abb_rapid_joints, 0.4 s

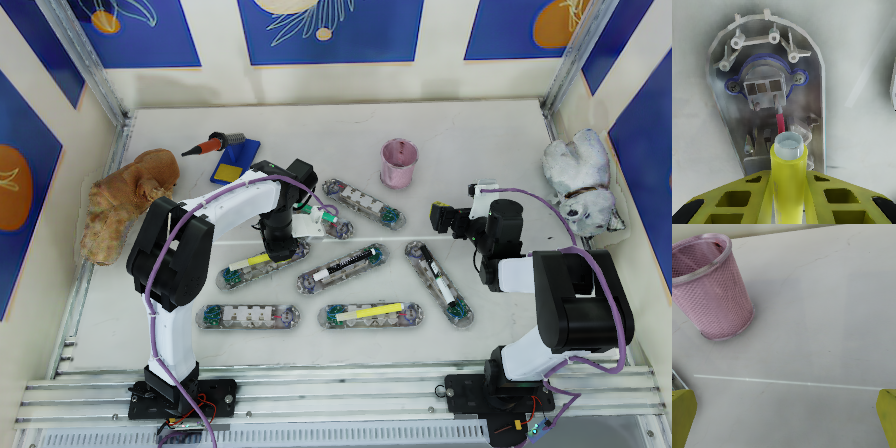R joints 0 89 22 42 -13 6, 386 -269 80, 88 22 -42, 16 -97 -17, 93. L joints -32 113 82 -64 -3 41, 297 130 44, -5 10 -99, -95 -31 2, 14. Camera -164 -6 956, 50 1 -86, -2 -100 -2
T_ROB_R: MoveAbsJ [0.1,88.7,22.2,41.6,-12.6,5.6], vmax, fine, tool0;
T_ROB_R: g_MoveTo 93.4;
T_ROB_L: MoveAbsJ [-32.5,113.1,82.4,-63.7,-3.1,40.8], vmax, fine, tool0;
T_ROB_L: g_MoveTo 14.4;

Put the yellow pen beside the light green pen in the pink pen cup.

T_ROB_L: MoveAbsJ [-32.4,107.4,81.9,-62.7,-2.5,40.5], vmax, fine, tool0;
T_ROB_L: g_MoveTo 0.0;
